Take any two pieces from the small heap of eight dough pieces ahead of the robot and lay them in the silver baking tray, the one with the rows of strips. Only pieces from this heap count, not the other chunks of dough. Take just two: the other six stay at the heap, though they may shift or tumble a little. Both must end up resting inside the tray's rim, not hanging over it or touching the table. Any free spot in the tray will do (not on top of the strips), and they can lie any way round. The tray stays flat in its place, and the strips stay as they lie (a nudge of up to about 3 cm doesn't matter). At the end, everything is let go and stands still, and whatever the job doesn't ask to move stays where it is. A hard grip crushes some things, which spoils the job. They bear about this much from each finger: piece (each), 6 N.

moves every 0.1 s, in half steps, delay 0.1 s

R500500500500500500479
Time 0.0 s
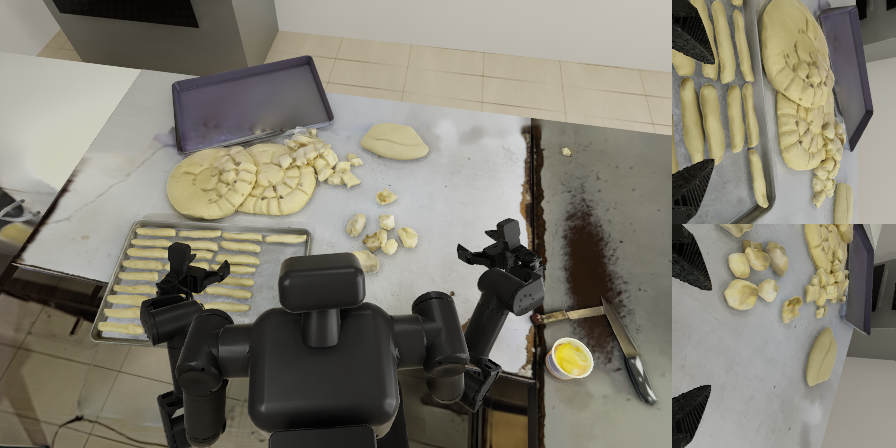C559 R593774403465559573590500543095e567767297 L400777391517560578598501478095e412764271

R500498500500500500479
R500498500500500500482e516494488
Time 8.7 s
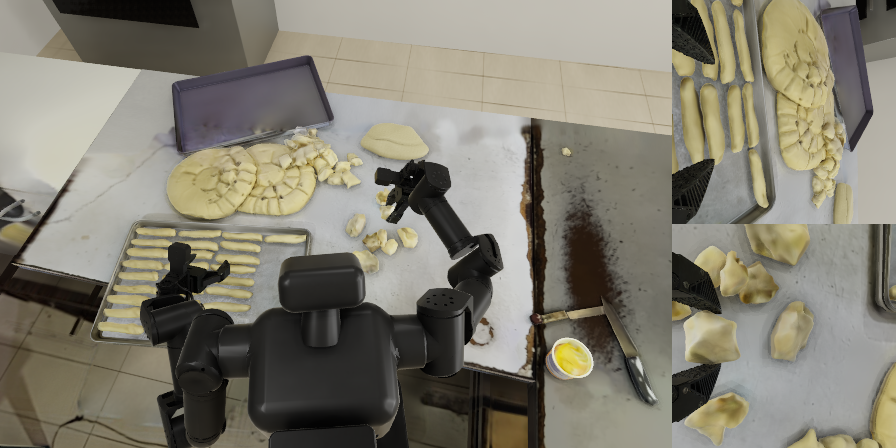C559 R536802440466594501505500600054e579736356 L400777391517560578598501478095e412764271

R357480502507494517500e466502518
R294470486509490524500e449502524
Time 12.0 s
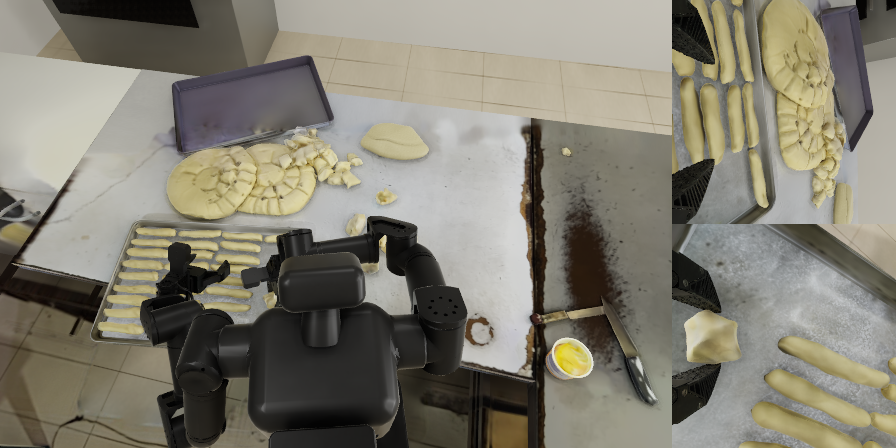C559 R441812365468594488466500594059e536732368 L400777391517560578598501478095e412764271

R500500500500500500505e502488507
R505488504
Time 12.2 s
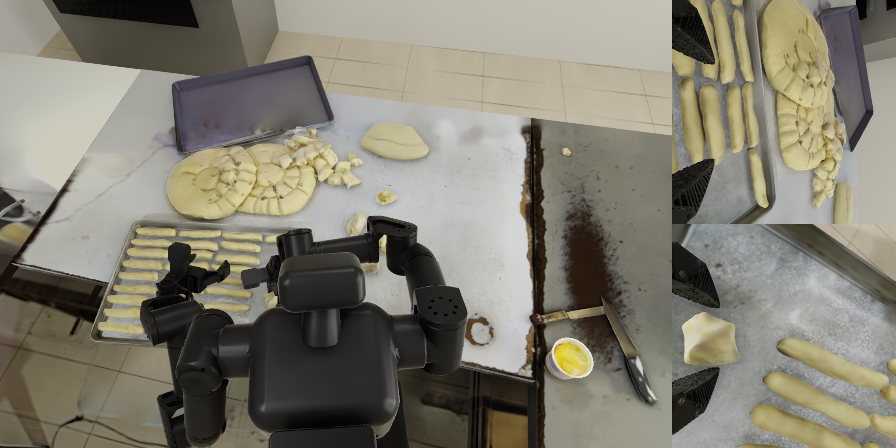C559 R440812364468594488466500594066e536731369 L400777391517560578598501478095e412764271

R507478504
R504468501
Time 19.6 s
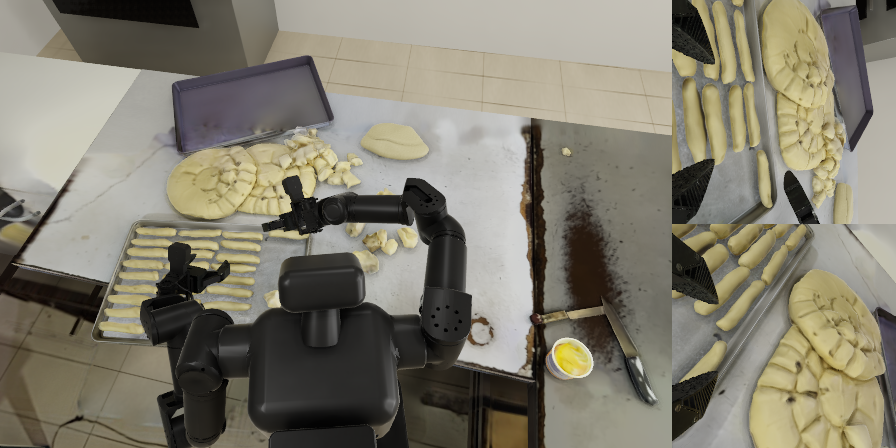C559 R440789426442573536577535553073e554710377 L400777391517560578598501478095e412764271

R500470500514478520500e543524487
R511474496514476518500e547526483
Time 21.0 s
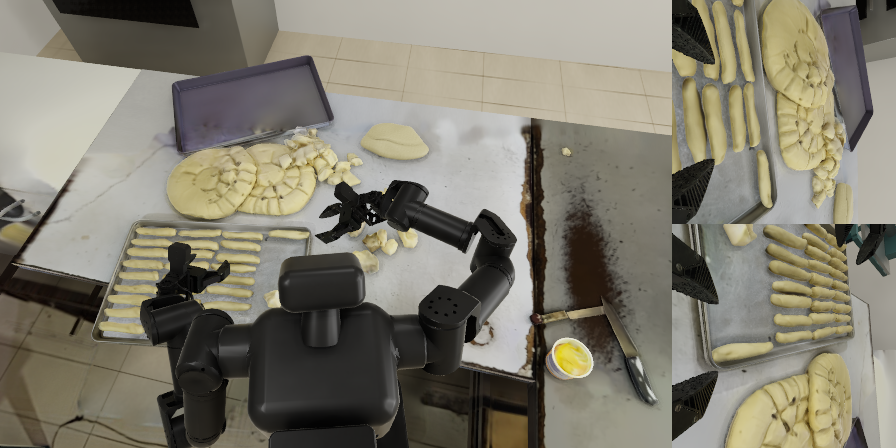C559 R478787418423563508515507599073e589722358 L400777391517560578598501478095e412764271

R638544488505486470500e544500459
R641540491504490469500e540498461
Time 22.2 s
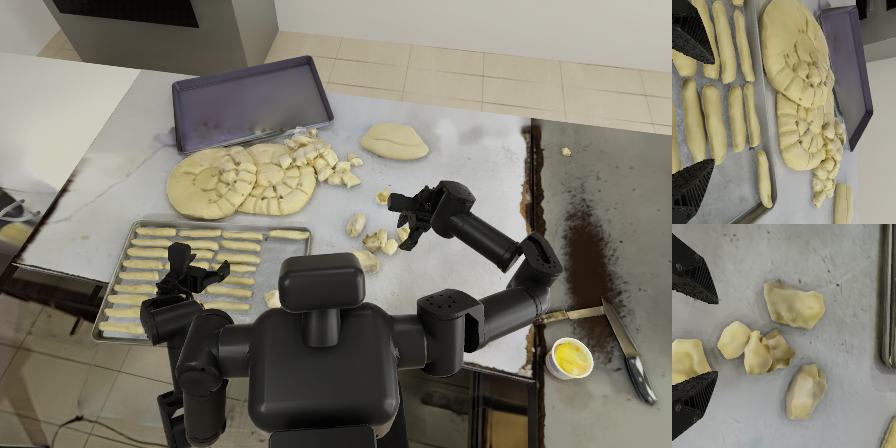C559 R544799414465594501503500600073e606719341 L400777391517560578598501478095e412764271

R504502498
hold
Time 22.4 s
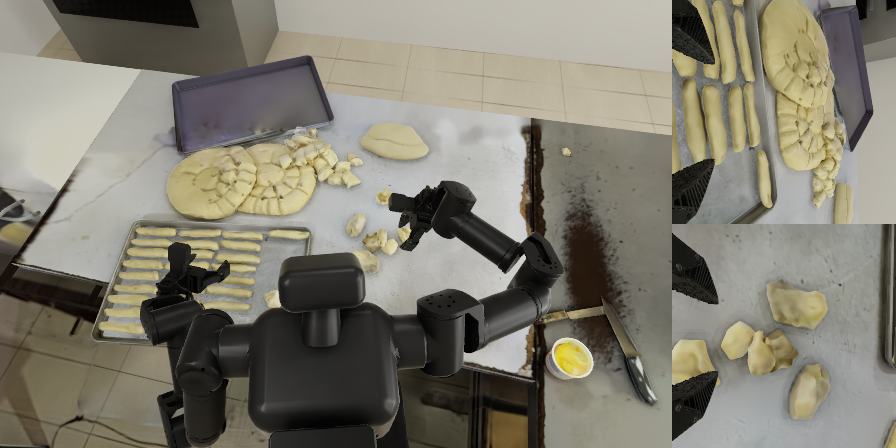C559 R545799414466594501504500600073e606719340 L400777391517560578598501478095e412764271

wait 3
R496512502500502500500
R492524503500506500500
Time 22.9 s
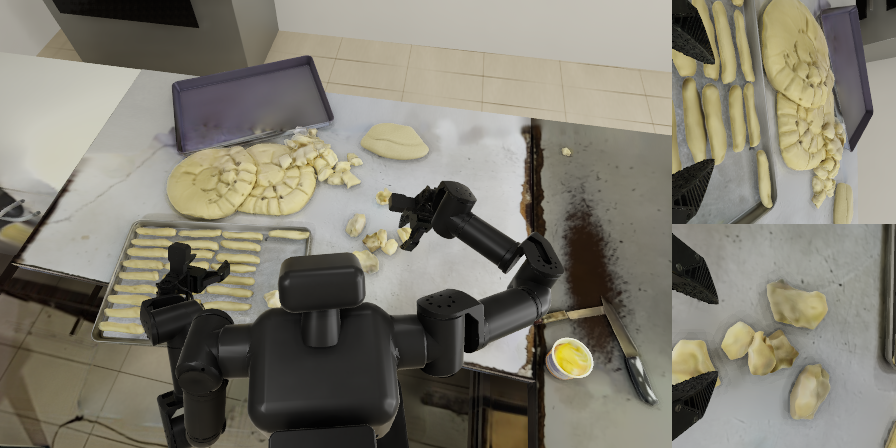C559 R545799414466594502504500600073e606719340 L400777391517560578598501478095e412764271

R487530502500508500500
R487528499497508500500
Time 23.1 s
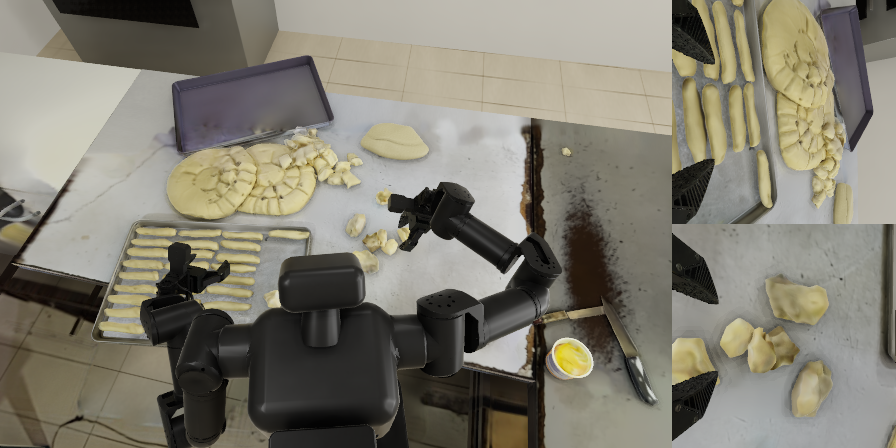C559 R544801415466594503507499600073e605720341 L400777391517560578598501478095e412764271

R486528498497506500495
R486530498500502500495
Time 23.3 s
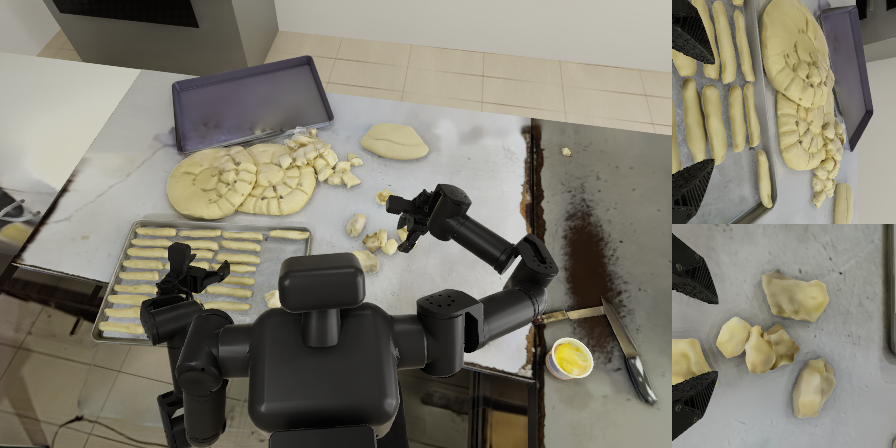C559 R543804415466594504509500600073e604722341 L400777391517560578598501478095e412764271

R487532497
R490532496497502500500
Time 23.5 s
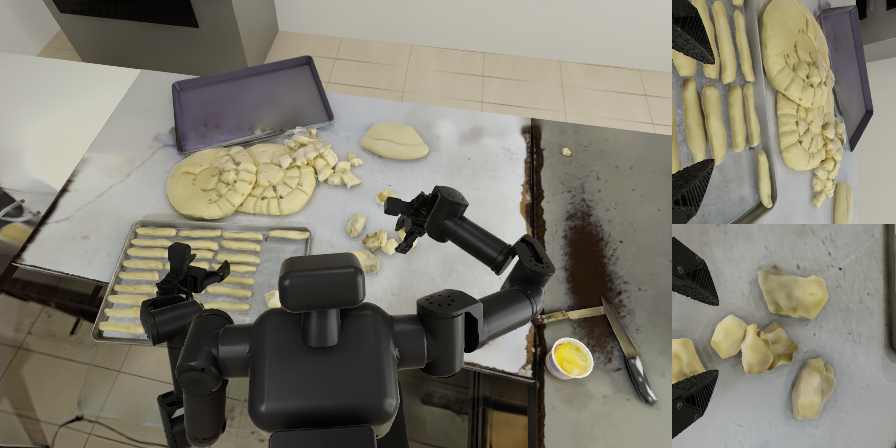C559 R542806415466594504510499600070e603723342 L400777391517560578598501478095e412764271

R489532498
R487532497
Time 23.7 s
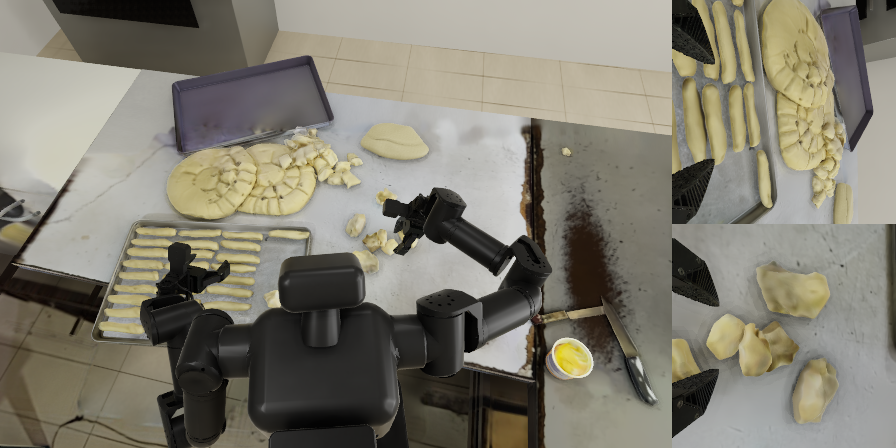C559 R541809415466594504511500599069e602724342 L400777391517560578598501478095e412764271

R490526496500502500500
R490524499500502500495
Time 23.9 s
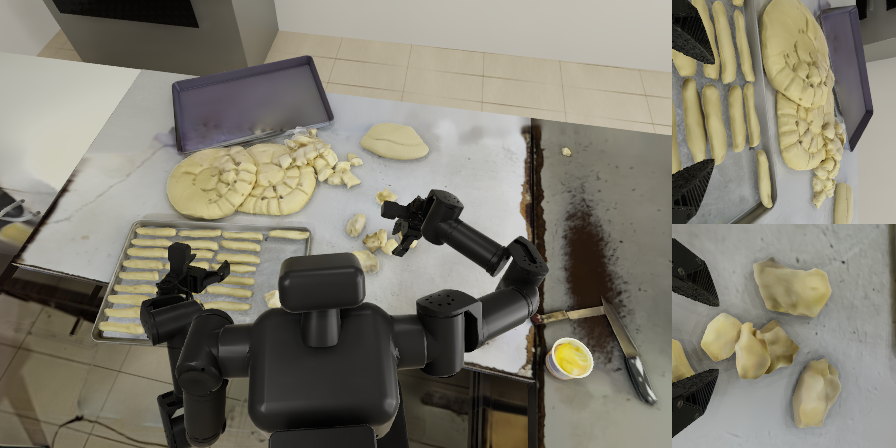C559 R540812415466594504511500599069e601726343 L400777391517560578598501478095e412764271

R489528498500500500495
R490524499500498500495
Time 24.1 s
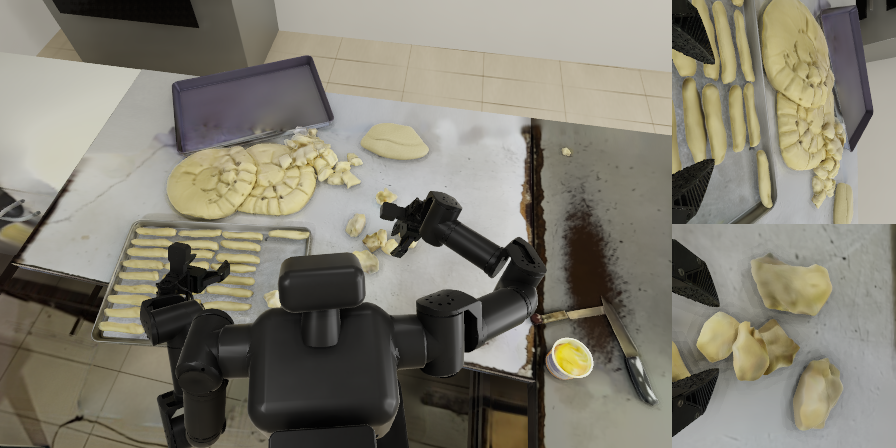C559 R539814415466594504512500599067e601727343 L400777391517560578598501478095e412764271

R493520496498498499495
R497510497498500499495
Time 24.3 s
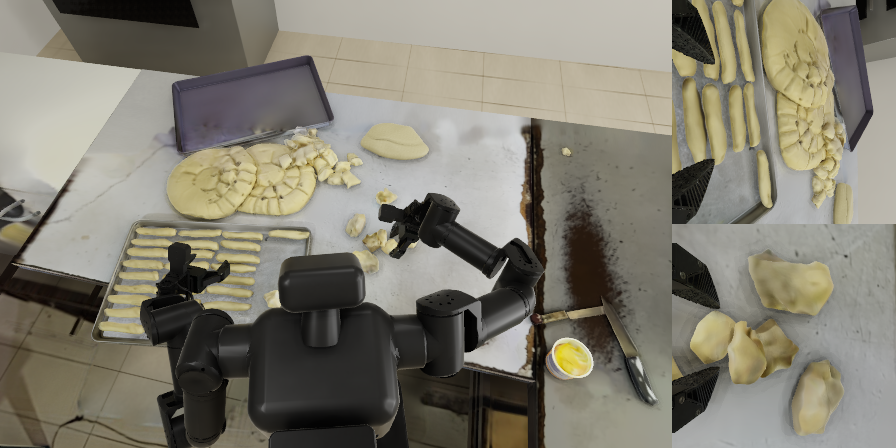C559 R538816415466594504512500599064e600728343 L400777391517560578598501478095e412764271

R497506497500500500495
R498502499500500500495
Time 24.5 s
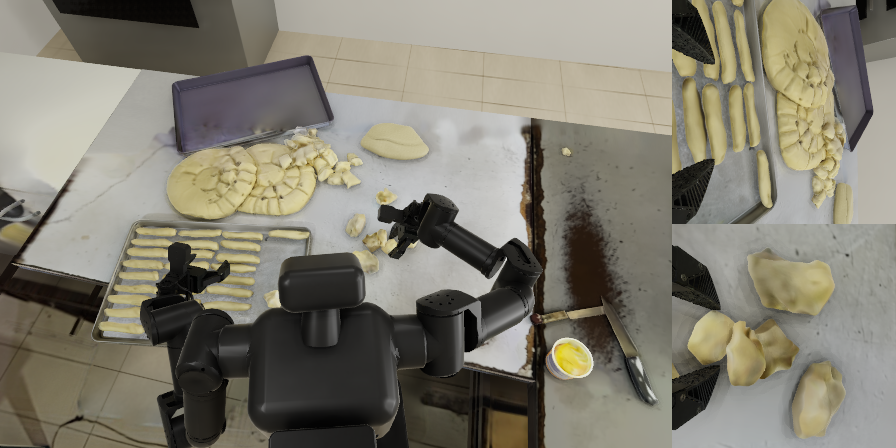C559 R538817415466594504512500599061e599728343 L400777391517560578598501478095e412764271

R498502499499500502495
R498500499499500502495
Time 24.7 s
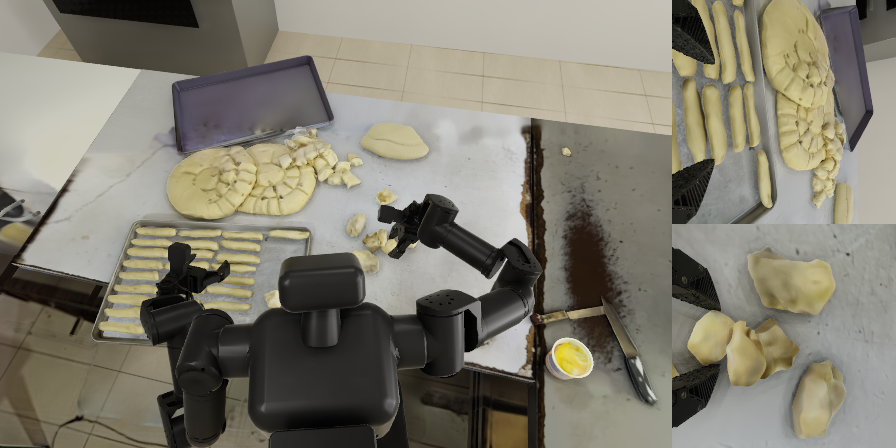C559 R538817415466594504512500599058e599728343 L400777391517560578598501478095e412764271

R500500500500500500495
R498500499500500500495
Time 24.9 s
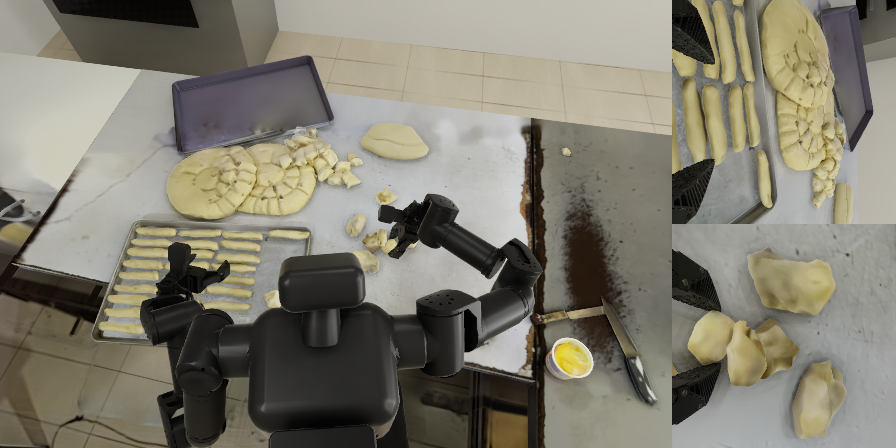C559 R538817415466594504512500599056e599728343 L400777391517560578598501478095e412764271

R498500499500500500495
R498500499500500500495
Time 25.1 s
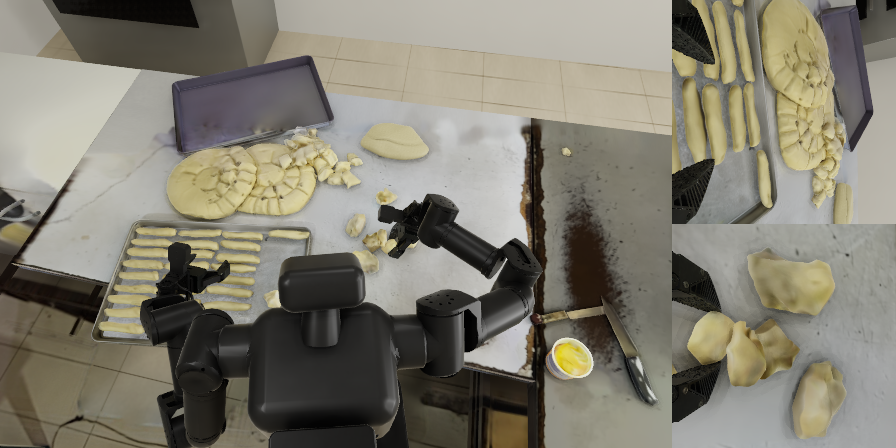C559 R538817415466594504512500599053e599728343 L400777391517560578598501478095e412764271

R500500500500500500495
R500500500500500500495
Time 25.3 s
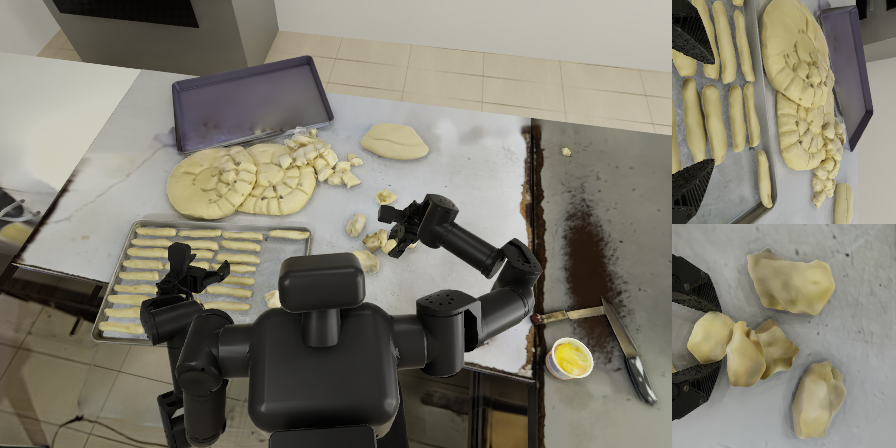C559 R538817415466594504512500599050e599728343 L400777391517560578598501478095e412764271

R500500500500500500495
R500500500500500500495
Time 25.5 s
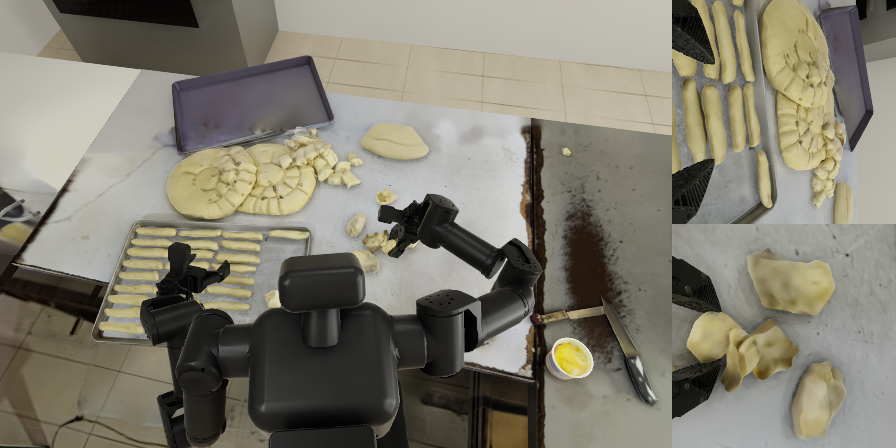C559 R538817415466594504512500599048e599728343 L400777391517560578598501478095e412764271

R500500500500500500495
R500500500500500500495
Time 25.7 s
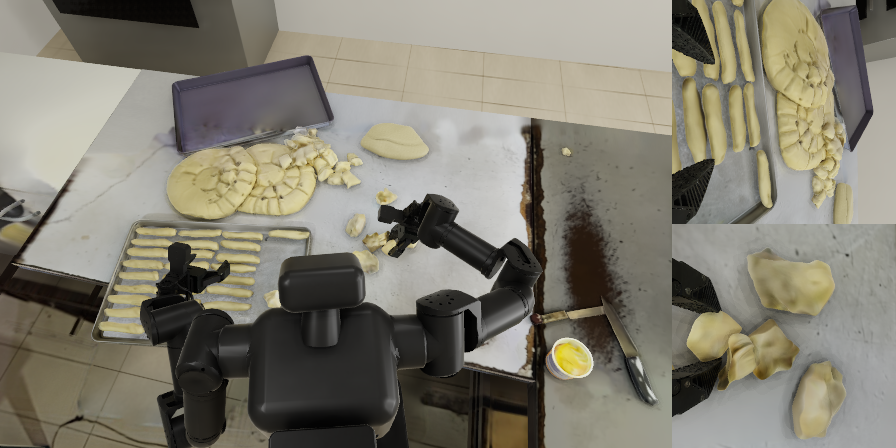C559 R538817415466594504512500599045e599728343 L400777391517560578598501478095e412764271

R500500500500500500495
R500500500500500500495
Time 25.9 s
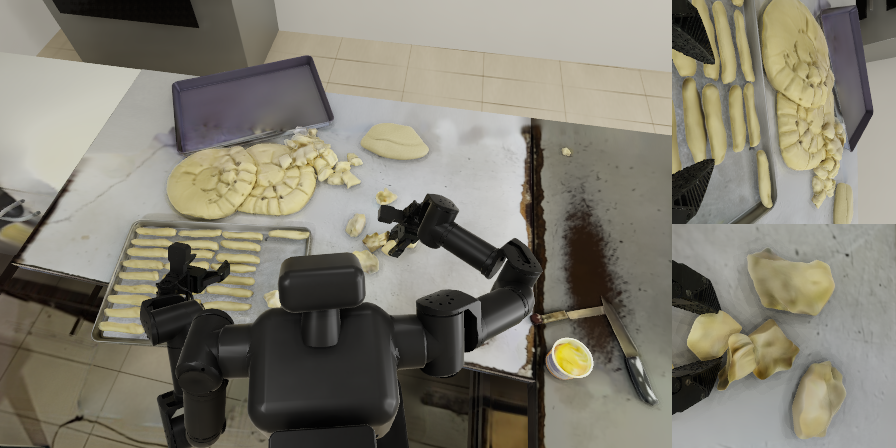C559 R538817415466594504512500599043e599728343 L400777391517560578598501478095e412764271

R500500500500500500495
R500502500500500500495
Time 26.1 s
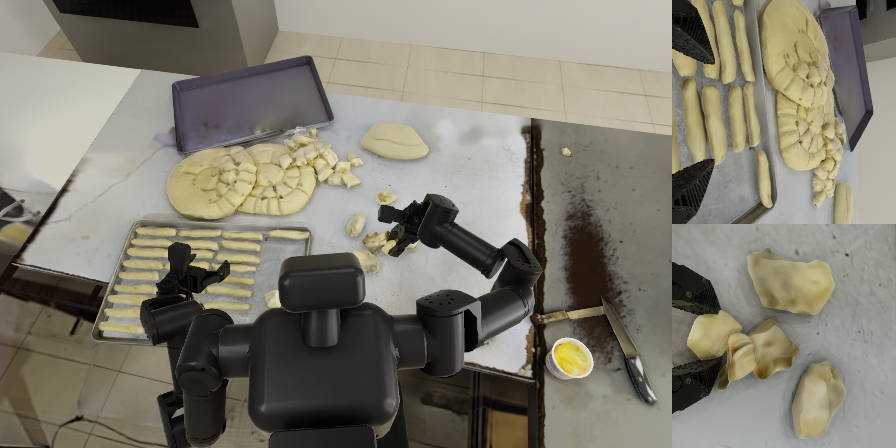C559 R538817415466594504512500599041e599728343 L400777391517560578598501478095e412764271

R500502500500500500495
R498500499500500500508
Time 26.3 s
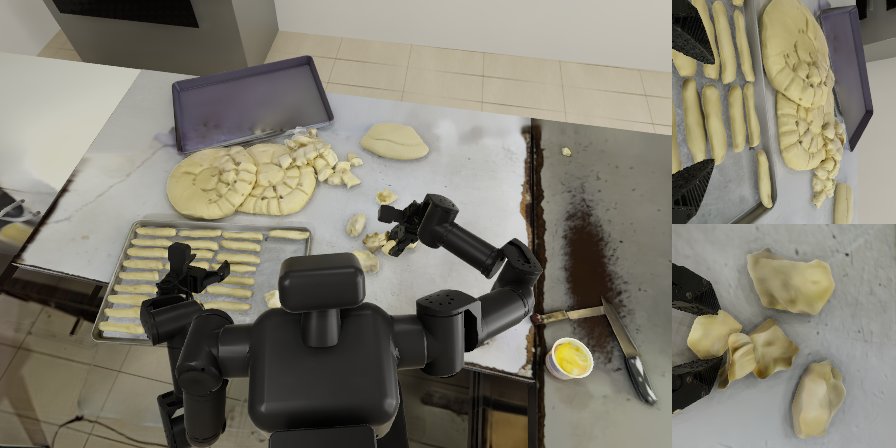C559 R538817415466594504512500599040e599728343 L400777391517560578598501478095e412764271

R500490497
R500478497
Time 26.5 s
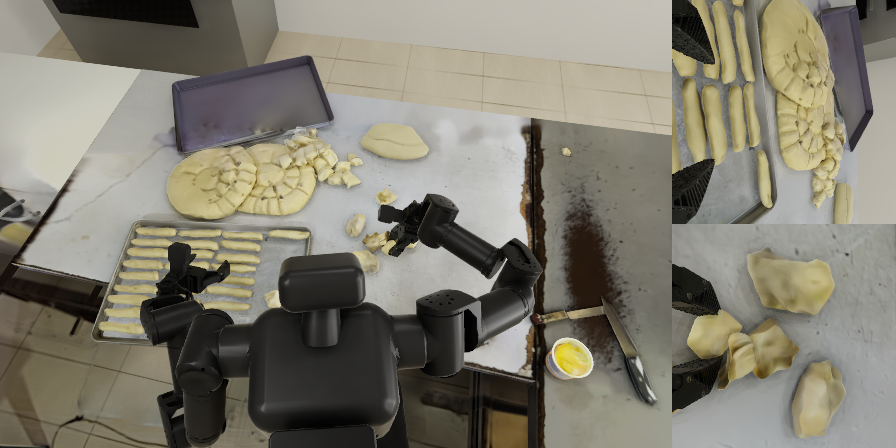C559 R538817415466594504512500599039e600728343 L400777391517560578598501478095e412764271

R502480501
R502474507
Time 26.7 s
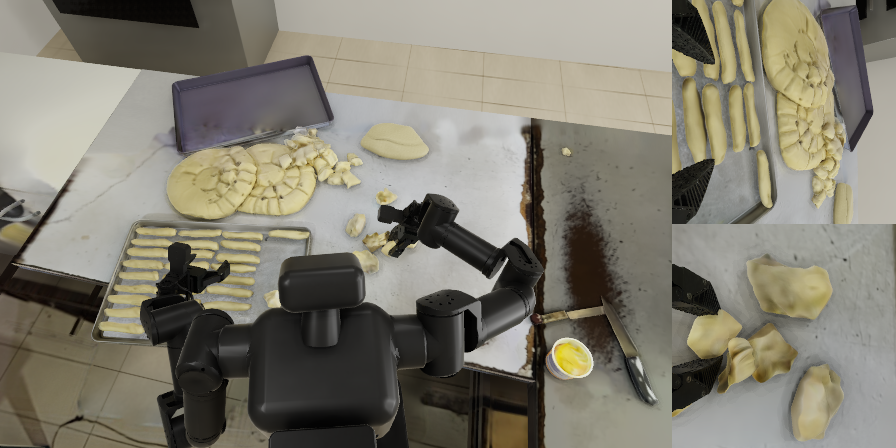C559 R538815414466594503512501599039e600728343 L400777391517560578598501478095e412764271

R502470504
R499464507
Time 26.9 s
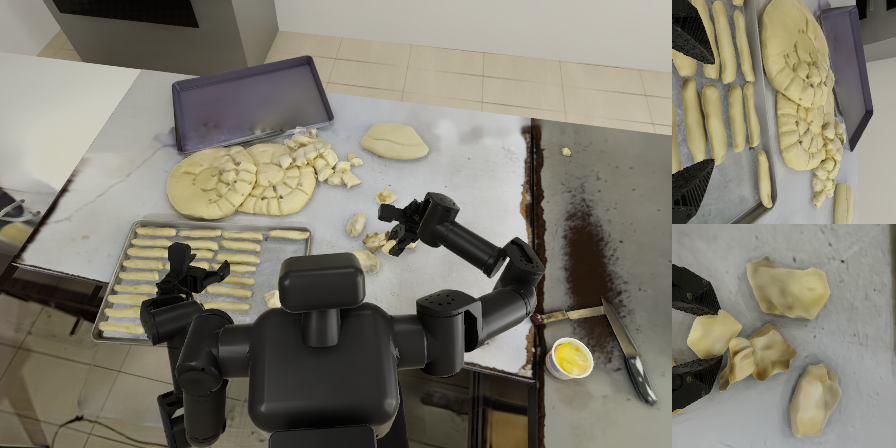C559 R538813414466594503512501599039e600727343 L400777391517560578598501478095e412764271

R500464506
R500464506
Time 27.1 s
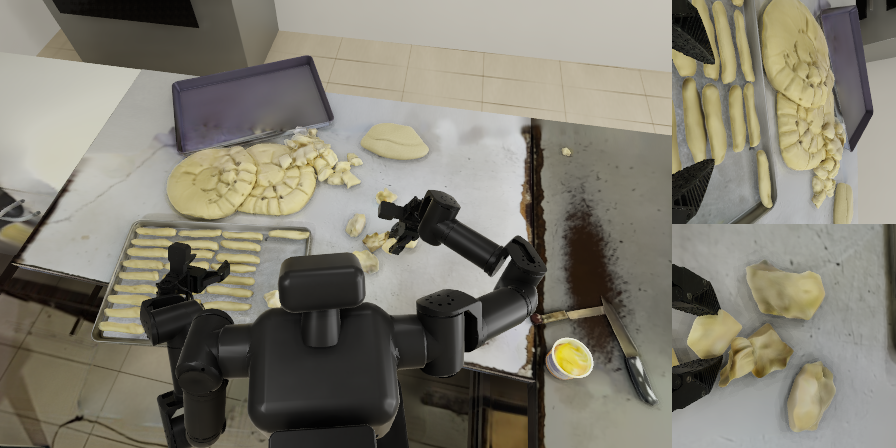C559 R538810414466594503512501599039e601726343 L400777391517560578598501478095e412764271

R502464507
R500476506
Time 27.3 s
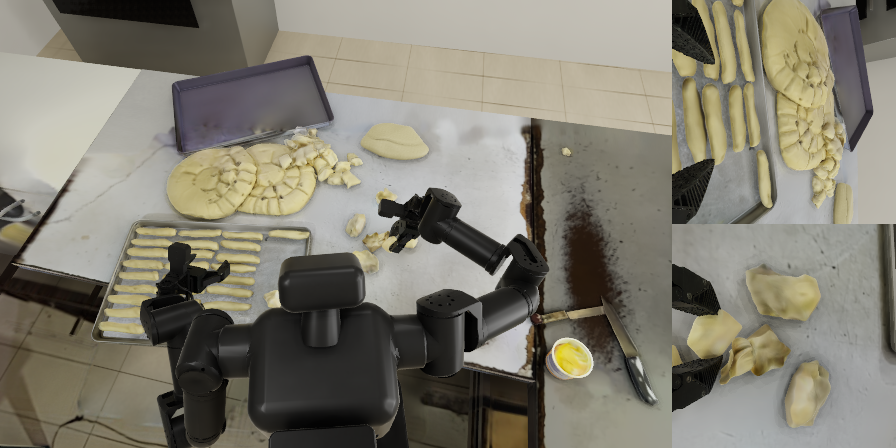C559 R538807414466594503512501599039e602725343 L400777391517560578598501478095e412764271

R500476506
R500470503
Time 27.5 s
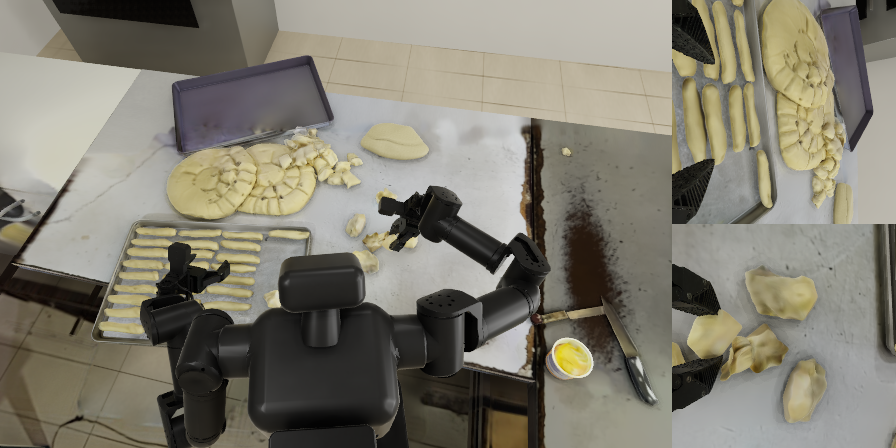C559 R538805414466594503512501599039e602724343 L400777391517560578598501478095e412764271

R500464506
R502464507
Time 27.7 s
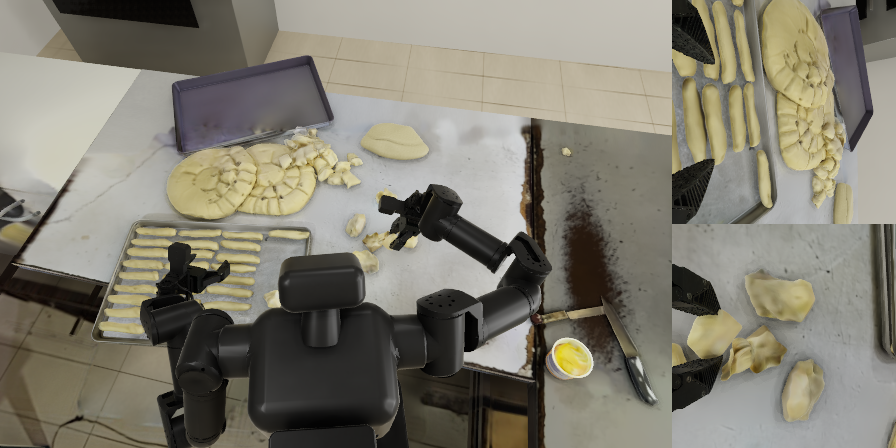C559 R538803414466594503512501599039e602723343 L400777391517560578598501478095e412764271

R502464504
R502462504
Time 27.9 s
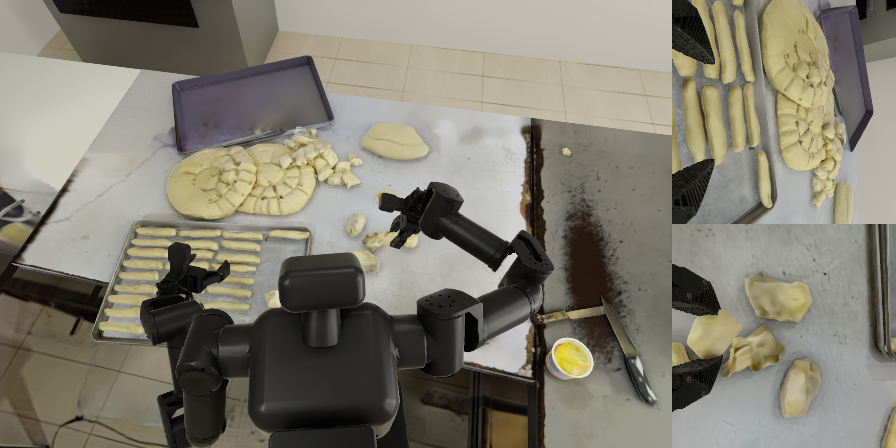C559 R538800414466594503512501599039e603722343 L400777391517560578598501478095e412764271

R500474506
R500488506
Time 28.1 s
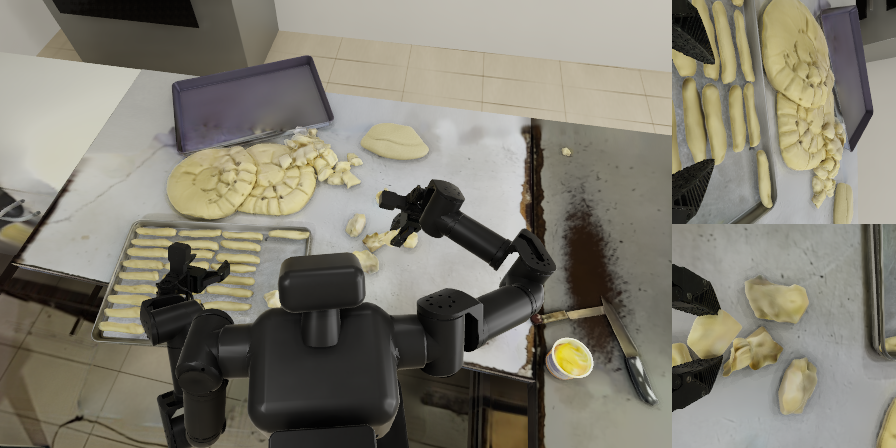C559 R538797414466594503512501599039e603721343 L400777391517560578598501478095e412764271

R500496503
R500496503
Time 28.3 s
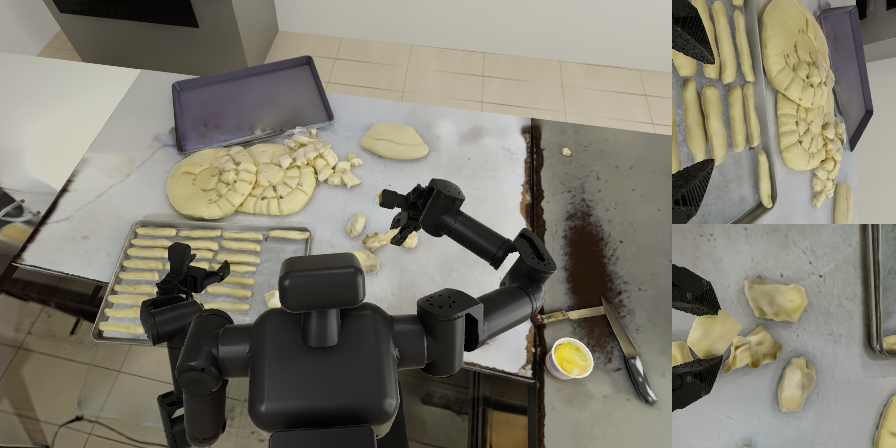C559 R538796415466594504512500599039e603721344 L400777391517560578598501478095e412764271

R500496503
R500496503
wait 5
R487502502e495502506
R452506506499500507500e481510521
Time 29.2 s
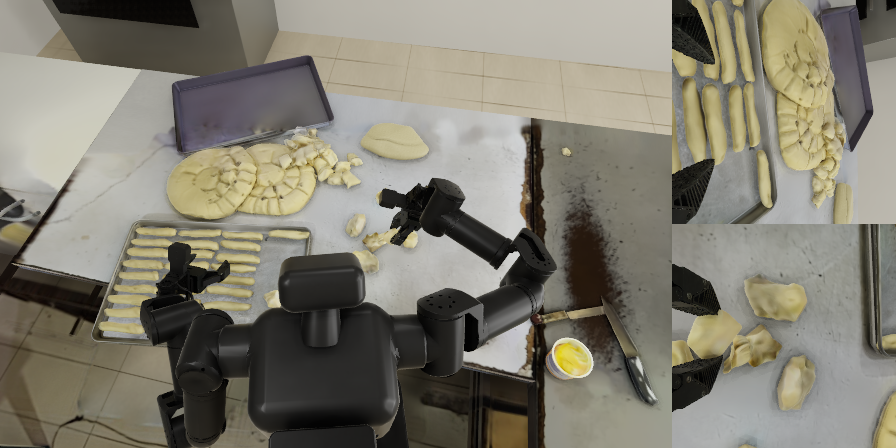C559 R538796415466594504512500599039e603721344 L400777391517560578598501478095e412764271

R399514509498500514500e459518541
R356520512495498517500e436524561
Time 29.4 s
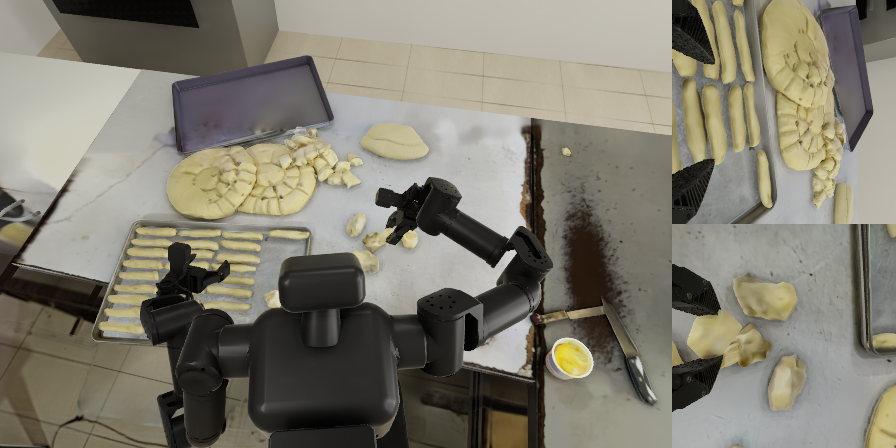C559 R531796416463593504513501599039e601722347 L400777391517560578598501478095e412764271

R317518505494496519500e413522575
R297512495494496516500e393516582
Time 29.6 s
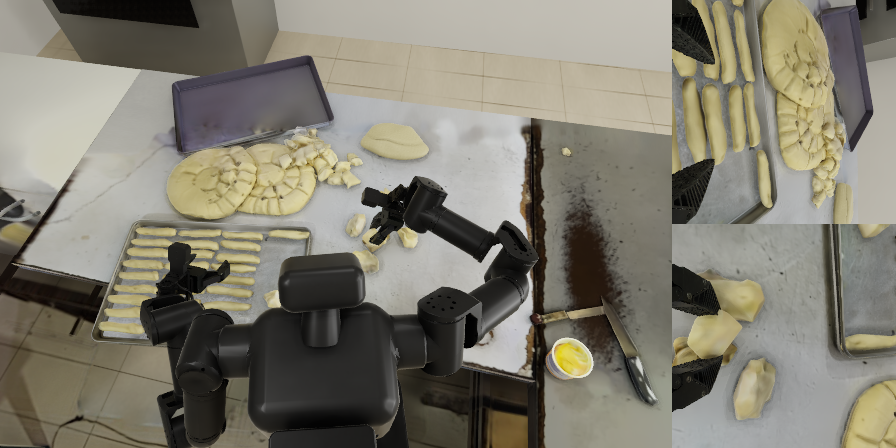C559 R516799417457590502513503599039e594724353 L400777391517560578598501478095e412764271

R286508480495492509500e375504584
R290504467497488503500e362490581
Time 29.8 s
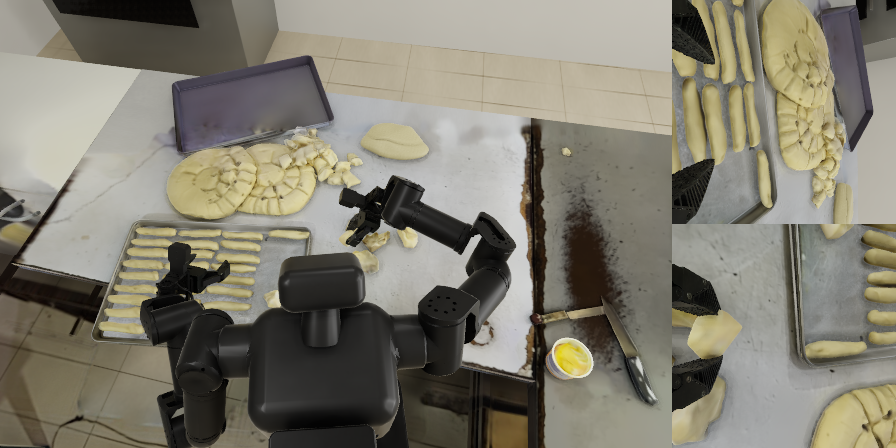C559 R496800416452588500512507599039e583725360 L400777391517560578598501478095e412764271

R304500453500486497500e356478570
R331500444504486490500e356468555
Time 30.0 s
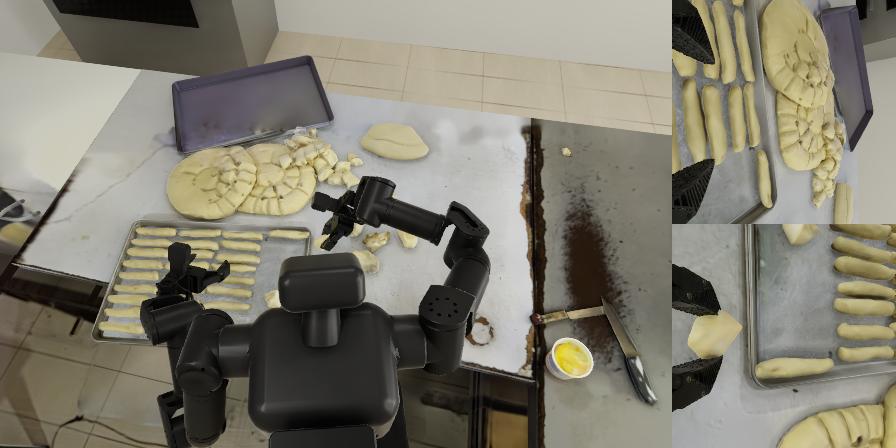C559 R475801412452587497508508599039e570724368 L400777391517560578598501478095e412764271

R357500441506486484500e361462540
R387502446509486484500e373460527
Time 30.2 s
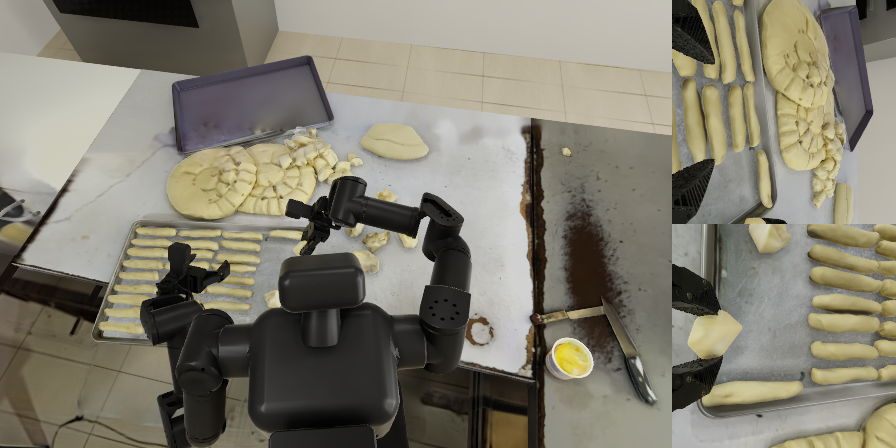C559 R460801406455589496505507600039e556721373 L400777391517560578598501478095e412764271

R416502456512488484500e395462514
R448502468510492485500e421470505
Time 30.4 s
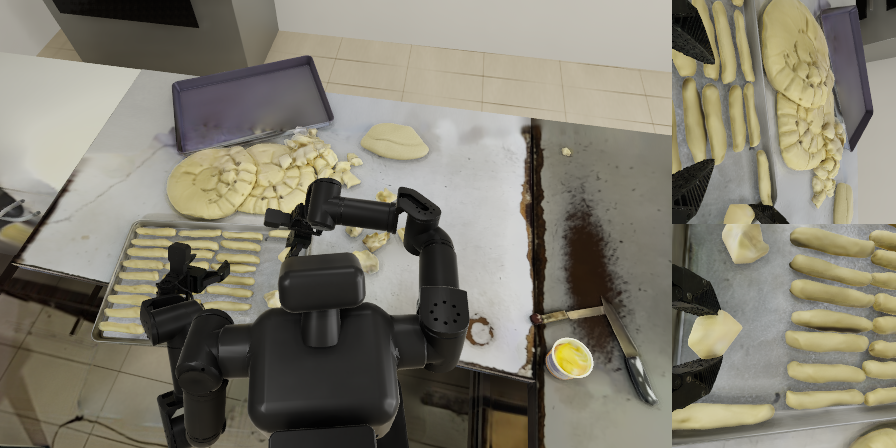C559 R449801400461592497501504600039e545717375 L400777391517560578598501478095e412764271

R471500482506494490500e451480502
R490502496e479492500
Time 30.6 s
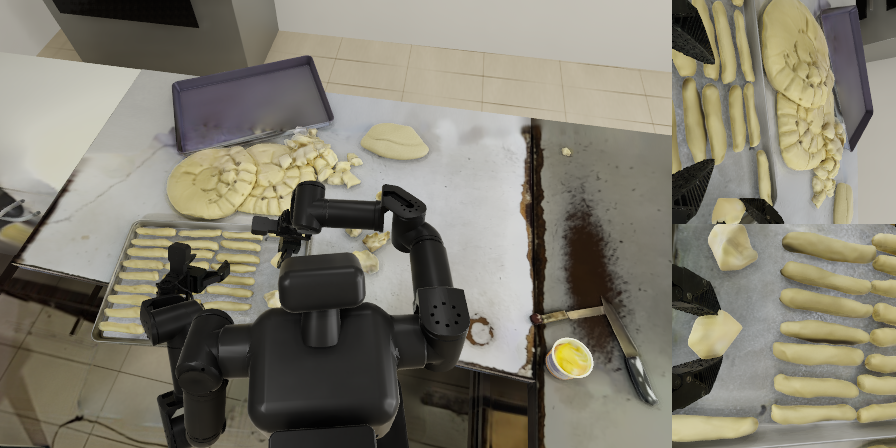C559 R444801397465594498498501600039e538715376 L400777391517560578598501478095e412764271

hold
R502504501
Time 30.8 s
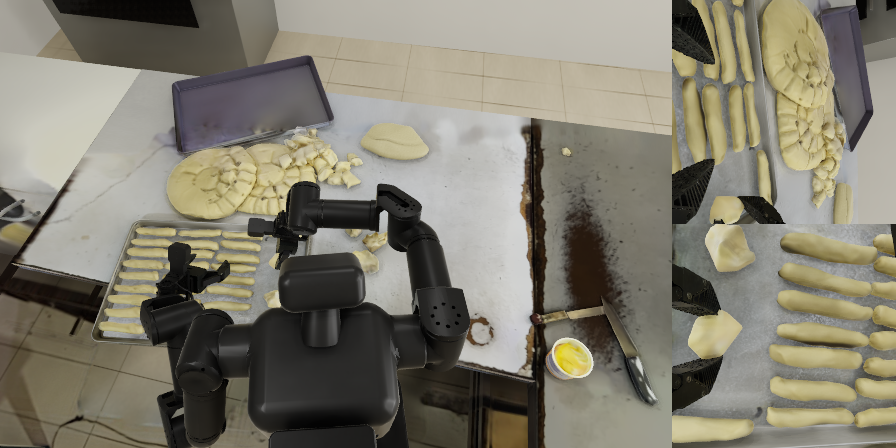C559 R444801397466594499498500600039e536714376 L400777391517560578598501478095e412764271

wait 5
R500512500
R499524502502502501500
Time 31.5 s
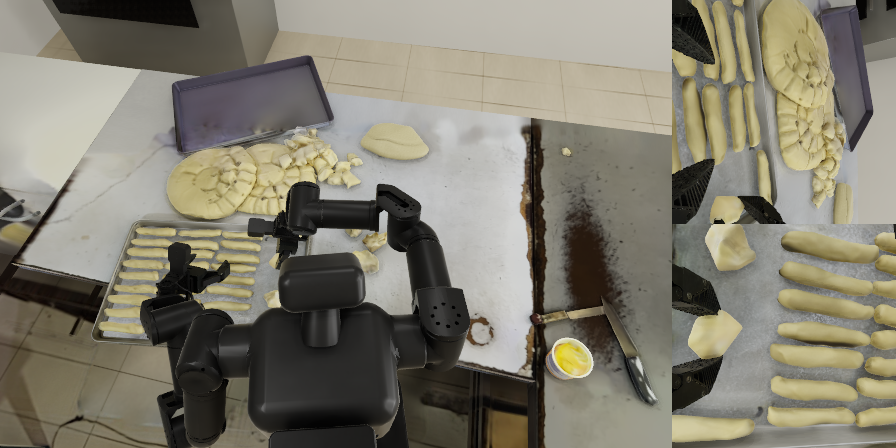C559 R444802397466594499498500600039e535714376 L400777391517560578598501478095e412764271

R500530500
R501532498
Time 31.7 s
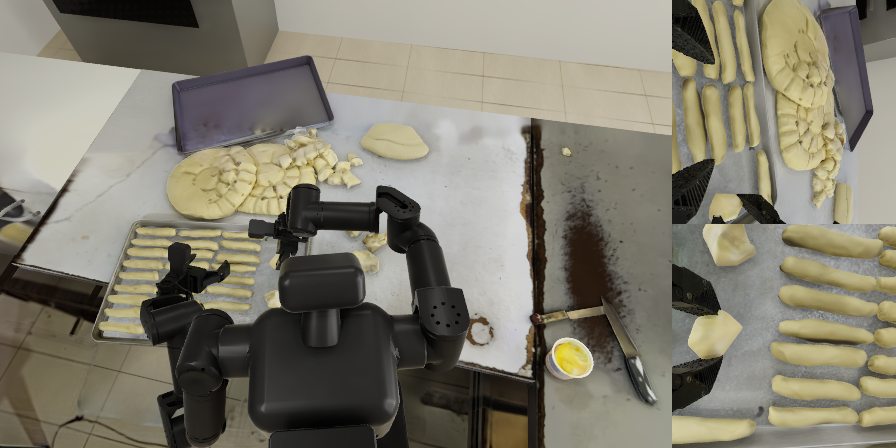C559 R444804397466594500498499600039e535716375 L400777391517560578598501478095e412764271

R503528500
R500528497
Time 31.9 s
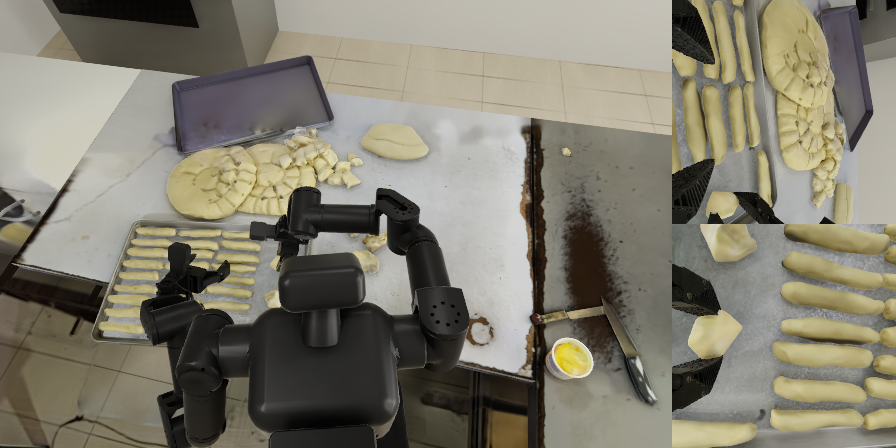C559 R444807398466594501499499600039e535717375 L400777391517560578598501478095e412764271

R498528496
R498518496
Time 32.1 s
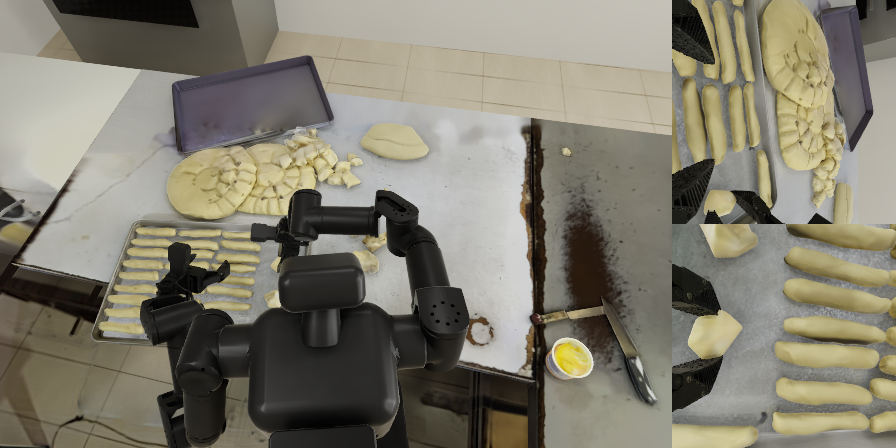C559 R444810398466594501499499600039e535718374 L400777391517560578598501478095e412764271

R500510497
R498508499
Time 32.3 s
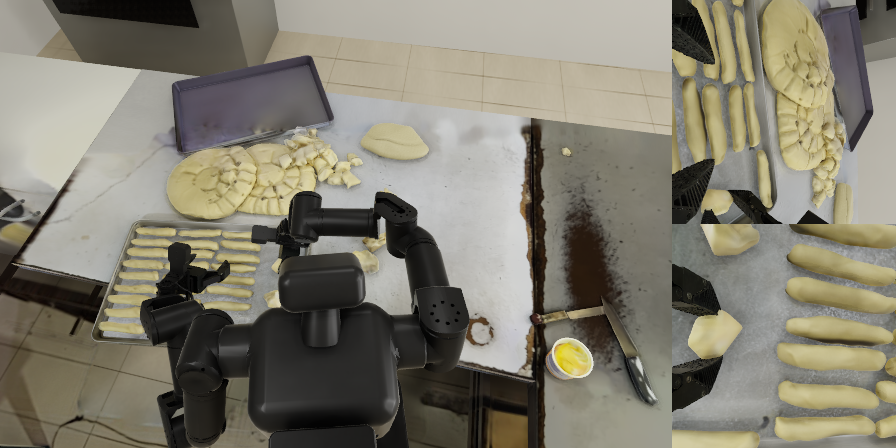C559 R444812397466594500499499600039e535719374 L400777391517560578598501478095e412764271

R498506499499500502530
R498504499499500502530
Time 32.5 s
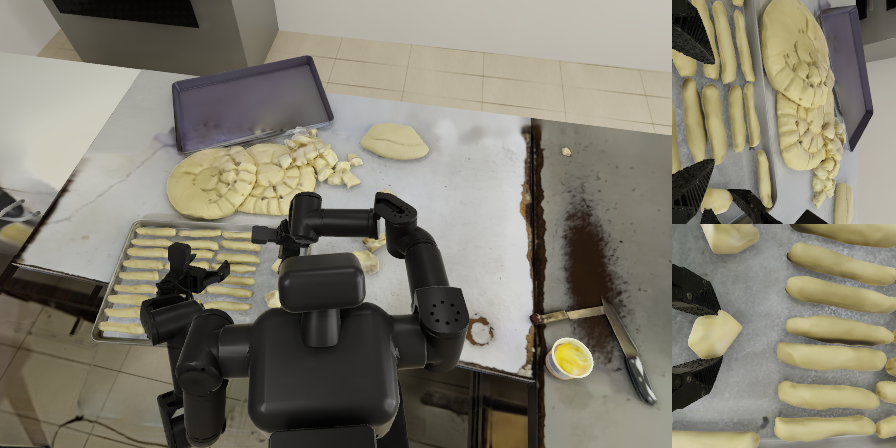C559 R444812397466594500499499600042e535719374 L400777391517560578598501478095e412764271

R500500500500500500523
R501500498500500500509
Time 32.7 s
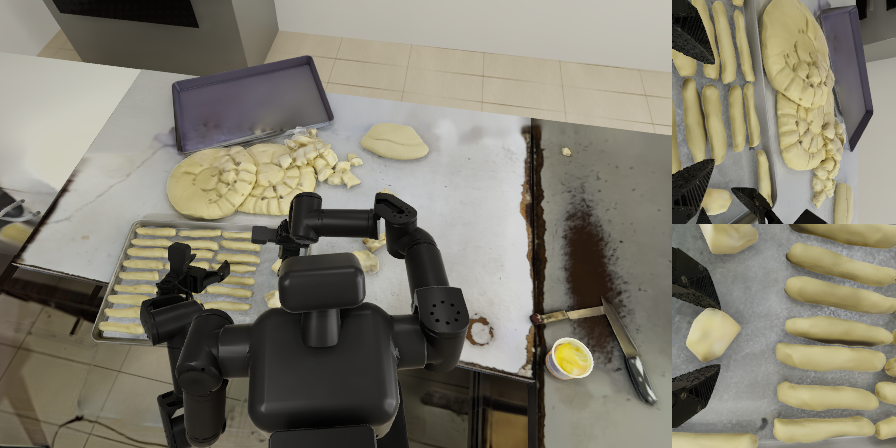C559 R444812397465594500499499600063e535720374 L400777391517560578598501478095e412764271

R503488500
R504476498
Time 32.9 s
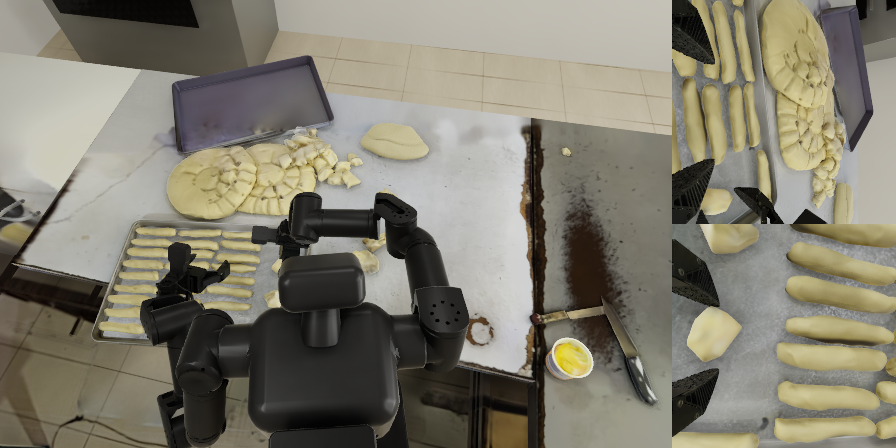C559 R444812397466594500499499600068e535719374 L400777391517560578598501478095e412764271

R504466501
R505466504
